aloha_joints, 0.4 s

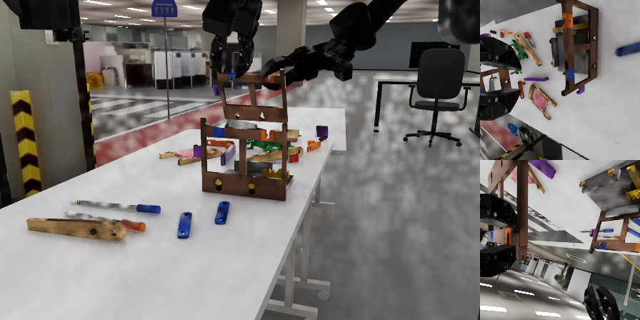R joints -5 -89 51 -119 46 8 -23, 419 -251 243, 74 61 -29, 2 41 91, 23. L joints -93 49 -98 -124 -120 -45 10, 437 18 281, 27 -55 -79, 96 10 27, 29. Camera 174 842 318, 27 -92 -27, -96 -28 0
[-1.625, 0.864, -1.713, -2.163, -2.088, -0.788, 0.176, 0.30, -0.093, -1.561, 0.885, -2.082, 0.803, 0.144, -0.407, 0.24]

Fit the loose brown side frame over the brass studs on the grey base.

[-1.625, 0.864, -1.713, -2.163, -2.088, -0.788, 0.176, 0.30, -0.032, -1.454, 0.946, -2.120, 0.796, 0.207, -0.540, 0.00]
